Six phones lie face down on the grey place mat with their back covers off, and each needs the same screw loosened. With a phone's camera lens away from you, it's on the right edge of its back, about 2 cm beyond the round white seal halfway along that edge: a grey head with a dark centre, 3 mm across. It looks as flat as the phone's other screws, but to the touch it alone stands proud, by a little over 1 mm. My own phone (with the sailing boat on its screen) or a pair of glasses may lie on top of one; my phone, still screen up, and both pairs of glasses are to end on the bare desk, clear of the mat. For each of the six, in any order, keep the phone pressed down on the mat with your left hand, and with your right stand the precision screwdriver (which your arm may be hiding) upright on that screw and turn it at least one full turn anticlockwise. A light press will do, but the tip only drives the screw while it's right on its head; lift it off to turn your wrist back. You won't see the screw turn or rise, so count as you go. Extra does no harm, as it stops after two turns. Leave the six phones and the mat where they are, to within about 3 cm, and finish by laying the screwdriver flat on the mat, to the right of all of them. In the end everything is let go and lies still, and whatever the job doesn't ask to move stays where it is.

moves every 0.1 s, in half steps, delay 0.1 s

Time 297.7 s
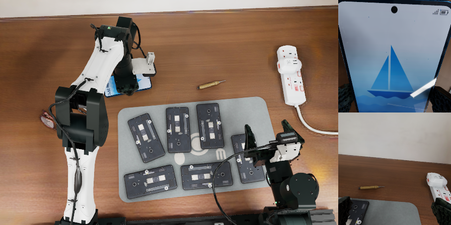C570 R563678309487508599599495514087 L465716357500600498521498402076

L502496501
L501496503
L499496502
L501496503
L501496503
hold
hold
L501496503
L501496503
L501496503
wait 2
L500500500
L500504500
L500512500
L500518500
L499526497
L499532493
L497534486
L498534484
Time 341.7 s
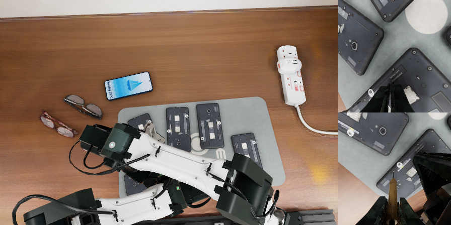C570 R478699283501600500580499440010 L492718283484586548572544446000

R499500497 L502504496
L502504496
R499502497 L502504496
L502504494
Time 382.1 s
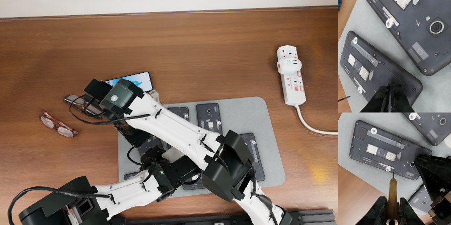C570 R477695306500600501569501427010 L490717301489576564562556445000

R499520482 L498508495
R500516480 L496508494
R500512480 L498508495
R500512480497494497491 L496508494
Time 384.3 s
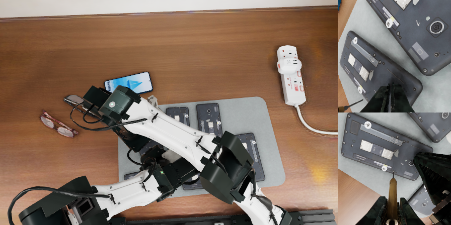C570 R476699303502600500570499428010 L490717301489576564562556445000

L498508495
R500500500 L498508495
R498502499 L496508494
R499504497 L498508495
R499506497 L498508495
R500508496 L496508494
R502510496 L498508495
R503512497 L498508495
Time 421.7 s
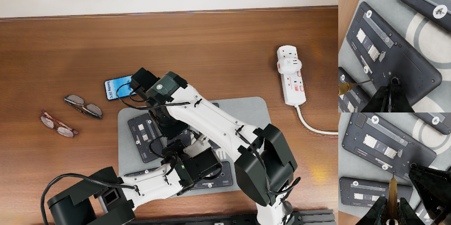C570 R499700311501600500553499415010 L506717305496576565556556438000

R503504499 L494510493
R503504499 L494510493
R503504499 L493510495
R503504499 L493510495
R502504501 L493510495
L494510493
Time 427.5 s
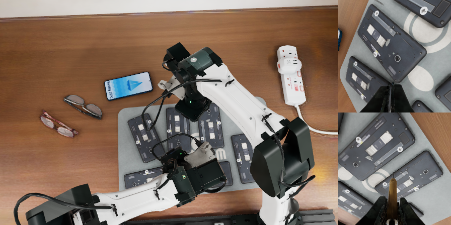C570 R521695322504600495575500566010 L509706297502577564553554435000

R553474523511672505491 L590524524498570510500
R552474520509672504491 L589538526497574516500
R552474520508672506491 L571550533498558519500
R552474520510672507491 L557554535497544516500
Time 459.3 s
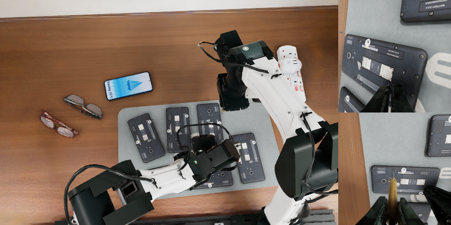C570 R541694328500600499510499401010 L532717307527576559519556419000

R491512500 L493514497
R488516497 L491514496
R487522494 L491514496
R488524493 L493514497
R488526488 L493514495
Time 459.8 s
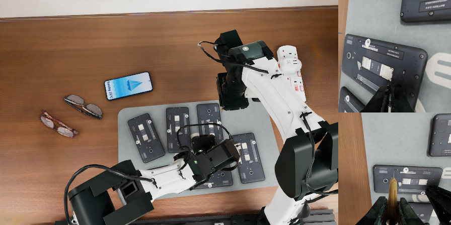C570 R541695329500600501510501401010 L532717307527576559519556419000

R491524490 L493514495
R491522490 L493514497
R493520491 L493514497
R494520489 L491514496
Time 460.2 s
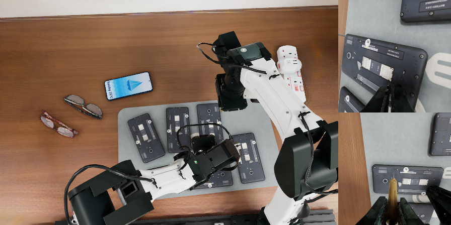C570 R541696329500600501510501400010 L532717307527576559519556419000

R494520489 L493514497
R493518491 L493514497
R494512493 L493514497
R497508497 L491514496
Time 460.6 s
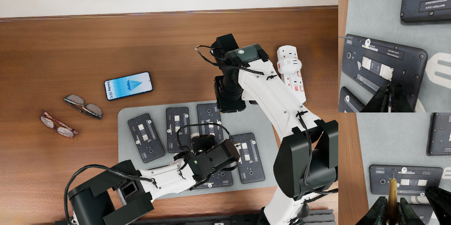C570 R540698327501600499510499401010 L532717307527576559519556419000

R501504498 L491514496
L492514494
L492514494
L493514497
R498502499 L491514496
R499504497 L492514494
R499504497 L493514497
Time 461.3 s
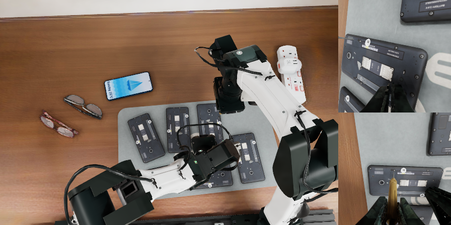C570 R540698327501600499510499400010 L532717307527576559519556419000

R499504497 L493514497
L491514496
R498502499 L491514496
R500502500 L491514496
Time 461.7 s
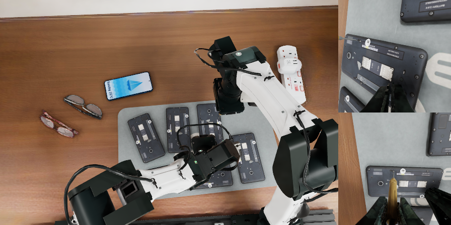C570 R540699327501600499510499400010 L532717307527576559519556419000

R500502500 L493514495
R500502500 L492514494
R498502499 L491514496
L491514496
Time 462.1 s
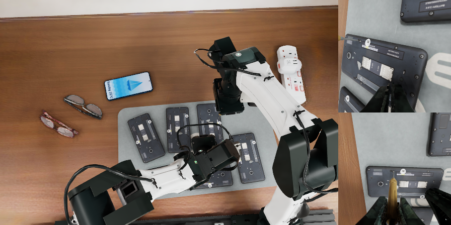C570 R540700327501600499510499400010 L532717307527576559519556419000

R500502500 L491514496
R500502500 L491514496
R501504498 L492514494
L492514494
R501504498 L491514496
L493514497
L493514497
L493514497
L491514496
L493514497
L493514495
R501502498500478500491 L493514495
R501502498500456500491 L493514497
R499502497500416500491 L493514497
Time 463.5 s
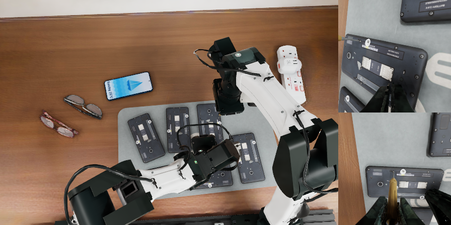C570 R540700327501600499516499401010 L532717307527576559519556419000

R501504498500384500491 L491514496
R499504497500362500491 L493514497
R500502496500350500491 L493514495
R500502496500346500491 L493514495
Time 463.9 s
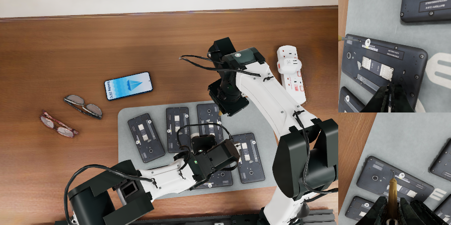C570 R540700327501600499567499426010 L532717307527576559519556419000

R500502496500342500491 L493514497
R502504496500342500491 L493514497
R502504496498340499491 L493514495
R502502496498340499491 L493514495
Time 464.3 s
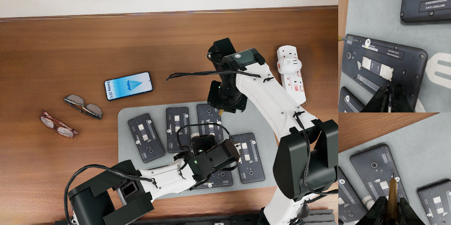C570 R540700327500600499600500491010 L532717307527576559519556419000

R502502496498340499491 L493514497
R502502496498340499491 L493514497
R502502496498340499491 L493514497
R502502496498340499491 L493514495
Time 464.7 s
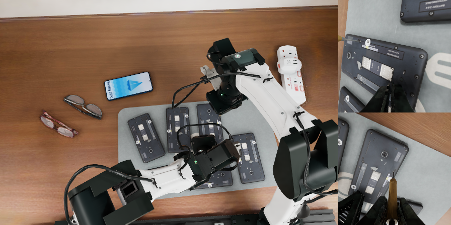C570 R540700327500600498578501562010 L532717307527576559519556419000

R502502496498340499491 L493514495
R503502497498340499491 L491514496
R503502497498342499491 L493514495
R503502497498342499491 L493514497
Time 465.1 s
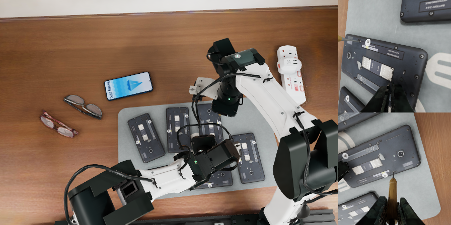C570 R540700327501600497514502599010 L532717307527576559519556419000

R503502497500342500491 L493514497
R503502497500384500491 L493514497
R503504497500428500491 L491514496
R505504498499462502491 L493514495
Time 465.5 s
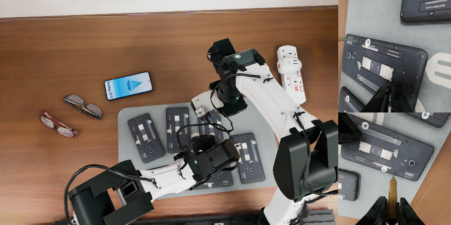C570 R539700327501600497455503589010 L532717307527576559519556419000

R505502498499480502491 L493514495
R503502497499488502491 L493514495
R503502497499494502491 L493514497
R503502497 L493514495
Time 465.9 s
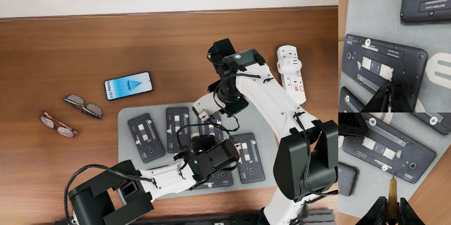C570 R539700327501600497449503586010 L532717307527576559519556419000

R505502498 L491514496
R503502497 L491506492
R503502497 L486500487
R503502497 L479482478
R505502498 L472464468
R503504497 L469444460
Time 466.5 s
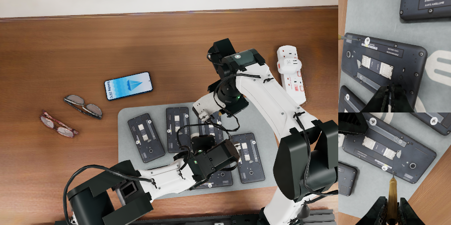C570 R539700327501600497448503586010 L529717306524578557517555418000

R503504497 L476428459
R503504497 L492424473507498490500
R503502497 L501432477507498488500
R503502497 L503454484507498490500
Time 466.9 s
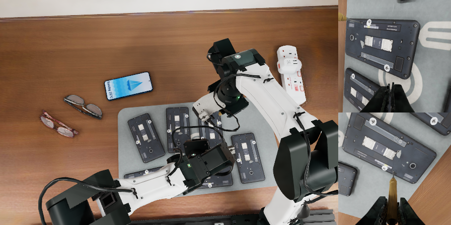C570 R539700327501600498448503586010 L525711301523580556516553417000

R503502497 L500464489506498492500
R503502497 L501468492508498492500
R503502497 L503468493508498492500
R505502498 L505466493508498492500
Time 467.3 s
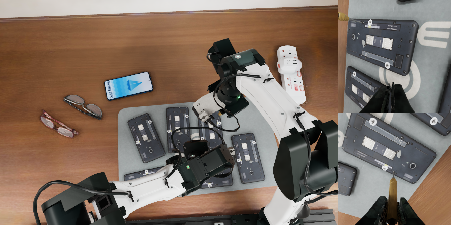C570 R539700327501600498448503586010 L524711301523580555516553417000

R505502498 L505466493508498492500
R503502497 L494472484505498493500
R503504497 L480484476
R503502497 L452500464488494503500
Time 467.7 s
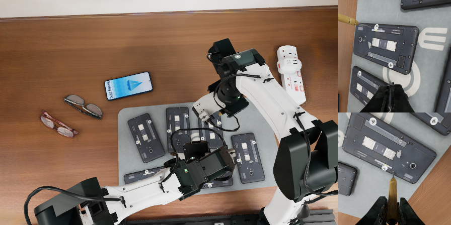C570 R539700327501600498448503586010 L524707298526578557518554418000

R503502497 L433510458473490506500
R503498497 L417512466444482504500
R503494497 L413514473422476499500
R503480497 L423506482403464486500
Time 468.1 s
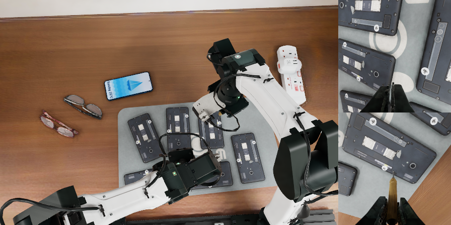C570 R539700327501600498448503586010 L505711292510592538521536409000

R503466499 L450490478399460471500
R500452500501502503491 L475484472398454458500
R497440503505508504491 L487492464399452452500
R488438493507536505491 L504494465406450446500
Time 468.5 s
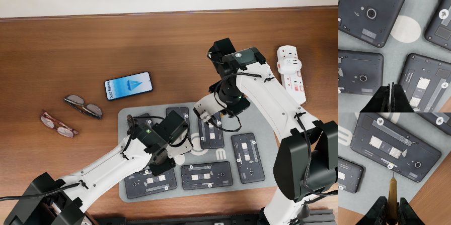C570 R540697326503600495449506586010 L491710289515599492549485414000

R482440477509562504491 L516490474412446442500
R472444455511598505491 L544488484432454446500
R469446436511626505491 L563490490448462454500
R475460417507648505491 L585494489469478465500
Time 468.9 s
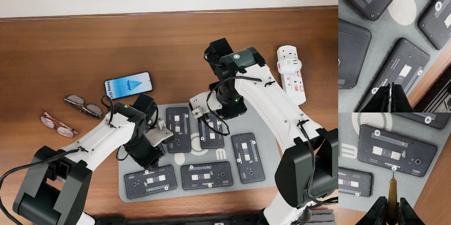C570 R537692320503600497483504599010 L492712284539584463561446442000

R479470412505660504491 L594502491480486476500
R484476412505666504491 L596510485485492485500
R485478413505670504491 L594514480486492492500
R491484415505672504491 L578516486487492494500
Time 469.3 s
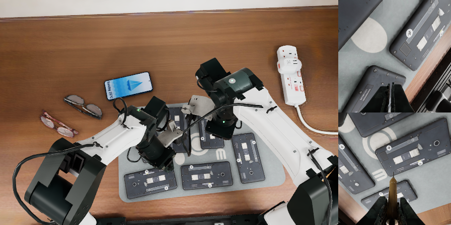C570 R534690305503600497555501583010 L505714283547579462558439446000

R495488417505672504491 L563518490489492495500
R499492417505674504491 L543522497489494495500
R501494418506674507491 L529522499491496496500
R506496422506674507491 L518518499492498494500
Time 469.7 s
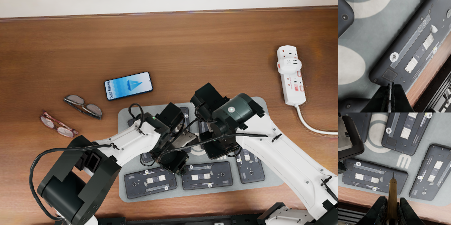C570 R534691291503600498598497518010 L511718282548579462560438450000

R507500423506674507491 L515514500493498495500
R507504433504660506491 L512512498493500495500
R508508440504646506491 L508512497494500498500
R505508459504612506491 L506512496494502498500
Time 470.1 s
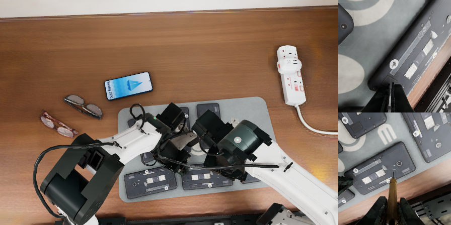C570 R536693279504600499583496445010 L512718282550578462560437450000

R500504474503580508491 L506514496494502498500
R497498488503550508491 L506512496494502498500
R496494494501528507491 L503512497
R493492495501514507491 L501512498
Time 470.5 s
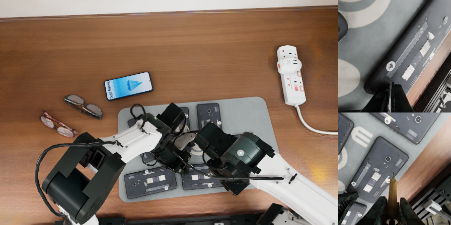C570 R537695276504600499561497421010 L513718282552576460559435452000

R493492497501506507491 L498512499
R493492497501504507491 L497512501
R494492498501502507491 L496512500
R493494495 L496512500
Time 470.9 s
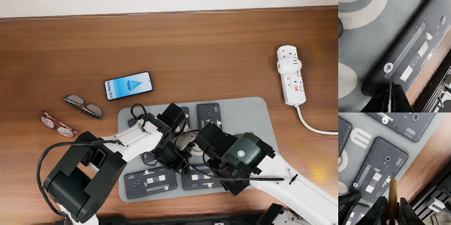C570 R537694276503600500559498419010 L514718281553575459558433453000

R494500493 L496512500
R492508492 L495512502
R493512491 L495512502
R492512488 L495512502
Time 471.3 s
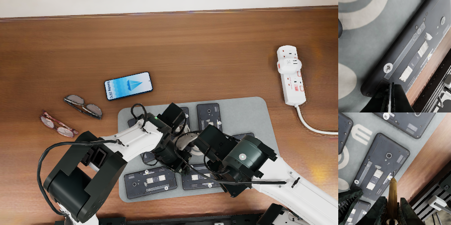C570 R535695275501600501559500419010 L514718281553575459558433453000

R492512488 L495512502
R495512491 L495512502
R498510495 L495512502
R499508497 L495512502
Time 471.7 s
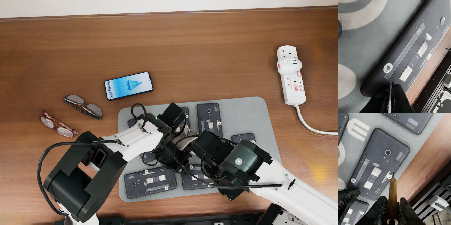C570 R535697274501600500559500419010 L514718281553574459558433453000

R499504497 L495512502
L495512502
L495512502
L495512502
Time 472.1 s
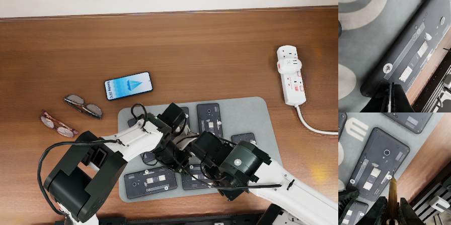C570 R534698273501600500559500419010 L514718281553574459558433453000

L495512502
L495512502
L495512502
L495512502
L495512502
R499502502 L495512502
R497504501 L495512502
R499506502 L495510502
R500506500 L495512502
R500506500 L495512502
R500506500 L495512502
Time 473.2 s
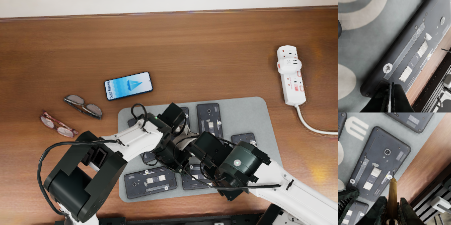C570 R534698274500600501559500419010 L514718281553574459558433453000

R500506500 L495512502
R500506500 L495512502
R500506500 L495512502
R500508500 L495512502
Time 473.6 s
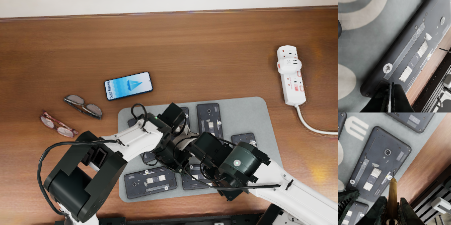C570 R534699274500600501559501419010 L514718281553574459558433453000

R501508498 L495512502
R501506498 L495512502
R503506499 L495512502
R502506501 L495510502
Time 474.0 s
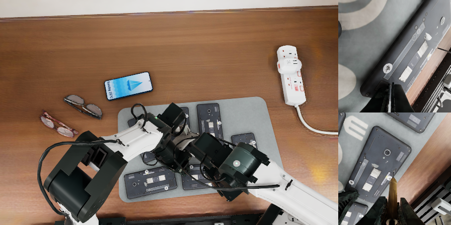C570 R534700273500600501559501419010 L514718281553574459558433453000

R503506499 L495512502
R502504501 L495512502
R502504501 L495512502
R502504501 L495510502
R503504499 L495510502
R503504499 L495512502
R502504501 L495510502
R503504499 L495512502
R503504499 L495510502
R503504499 L495510502
R503504499499478497491 L495510502
R503504499499456497491 L495512502
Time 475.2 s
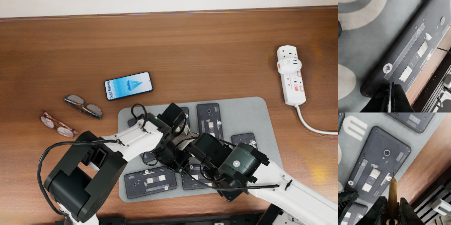C570 R534700273500600501560500420010 L514718281553574459558433453000

R503504499499418497491 L495510502
R500504500499386497491 L495510502
R503504499499364497491 L495512502
R502504501499352497491 L495510502
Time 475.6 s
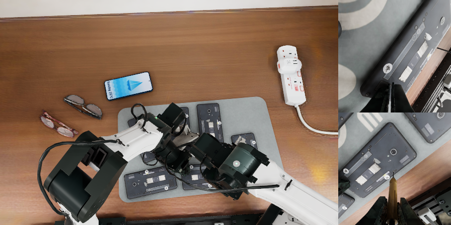C570 R534700273500600500589500454010 L514718281553574459558433453000

R502504501499346497491 L495512502
R501504498499344497491 L495512502
R501504498499344497491 L495512502
R503504499499344497491 L495510502
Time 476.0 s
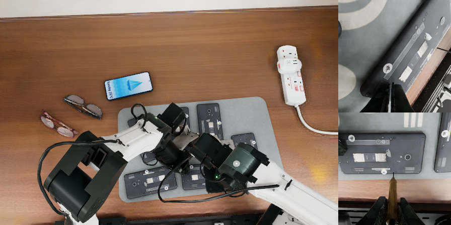C570 R534700274499600499597501526010 L514718281553574459558433453000

R500504500499342497491 L495510502
R501504498499342497491 L495512502
R501504498499342497491 L495510502
R501504498499342497491 L495510502
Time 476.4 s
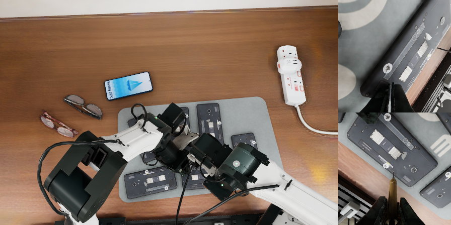C570 R534700274500600499553501585010 L514718281553574459558433453000

R501504498499342497491 L495510502
R501504498501340498491 L495510502
R502504501501340498491 L495510502
R503504499501340498491 L495510502
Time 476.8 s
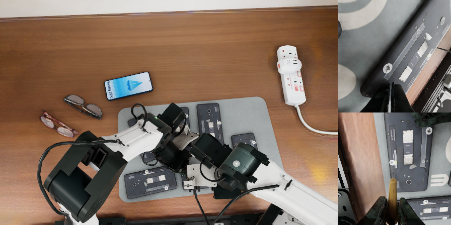C570 R534700274501600498480502598010 L514718281553574459558433453000

R503504499501342498491 L495510502
R502504501501342498491 L495510502
R502504501501386498491 L495510502
R502504501501428498491 L495512502
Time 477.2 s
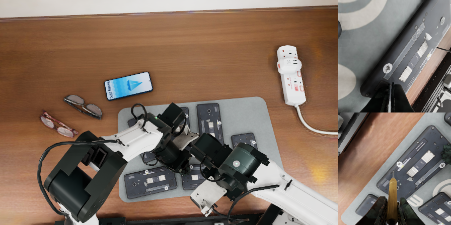C570 R534700274502600499420502560010 L514718281553574459558433453000

R502504501501464498491 L495512502
R502504501499482497491 L495510502
R502504501499490497491 L495510502
R502504501501494498491 L495510502
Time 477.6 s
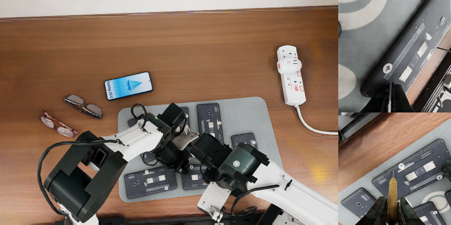C570 R534700274502600499413502548010 L514718281553574459558433453000

L495510502
R502504501 L495510502
R502494501 L495510502
R502484501 L495512502
R502468501501500498491 L495510502
R498454504 L495510502
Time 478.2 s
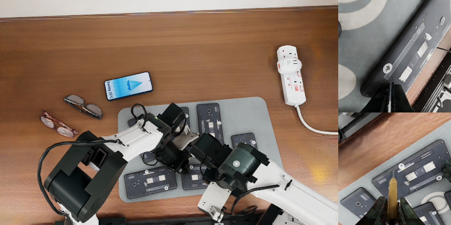C570 R535700274503600498412504548010 L514718281553574459558433453000

R494454508504542502491 L495510502
R489462515507580505491 L495510502
R494472513506622502491 L495510502
R496476514506646502491 L495512502
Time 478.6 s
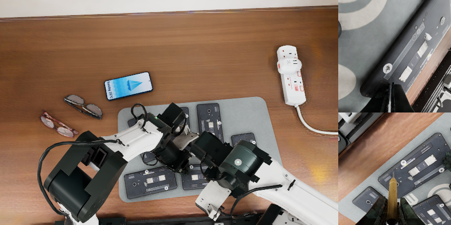C570 R535696273504600497428505570010 L514718281553574459558433453000

R494478515506662502491 L495512502
R495480515506672502491 L495510502
R495480515507676503491 L495510502
R495480515507678503491 L495510502
